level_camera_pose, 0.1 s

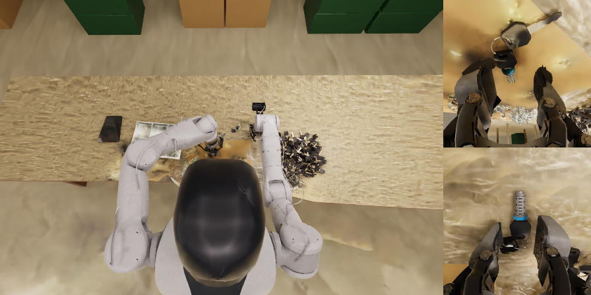R 196 1137 510, 1 94 35, 100 0 -2, 37. L -34 1129 382, 19 98 -7, 77 -10 64, 41. Camera 1160, -1 94 33, 100 1 0
R549784378501594535600500498037 L492782346519598493577490564041

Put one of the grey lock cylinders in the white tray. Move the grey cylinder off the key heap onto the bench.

R549787377501594534600500499037 L490786344517598493575492566040
